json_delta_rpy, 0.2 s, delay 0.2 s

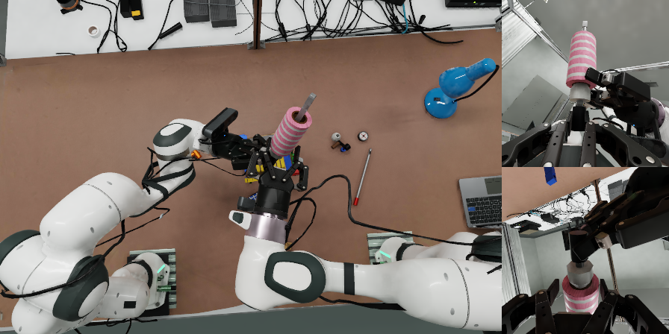R 375 -14 572, 95 -27 -14, 30 93 20, 70. L 353 10 509, -39 -81 44, -67 57 47, 23. Camera 237 72 1203, 14 -1 -99, -7 -100 0

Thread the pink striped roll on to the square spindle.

{"right": {"position": {"x": -23.7, "y": 5.9, "z": 1.8}, "rotation": {"roll": 0.4, "pitch": 0.5, "yaw": 0.1}}, "left": {"position": {"x": -0.8, "y": -0.5, "z": 0.9}, "rotation": {"roll": -0.1, "pitch": -0.1, "yaw": 0.2}, "grip": 0.00}}
